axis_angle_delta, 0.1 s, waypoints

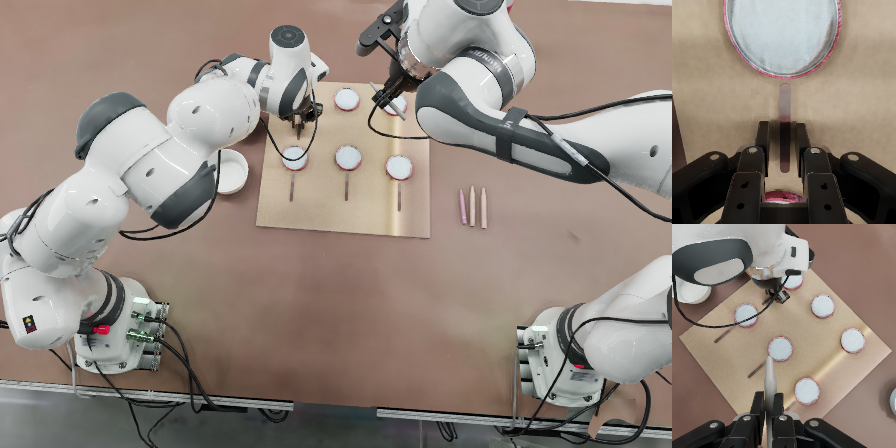R 388 -68 381, 18 22 -96, 78 -63 0, 10. L 521 139 21, 0 0 -100, 2 -100 0, 21. Camera -150 0 1206, 31 2 -95, 7 -100 1

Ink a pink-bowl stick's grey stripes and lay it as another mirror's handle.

right position: 0.1 0.1 0.0; rotation: -0.74 0.37 0.56 0.1; gripper: 0.0
left position: -0.1 0.2 3.7; rotation: -0.78 0.40 -0.48 0.2; gripper: 2.1
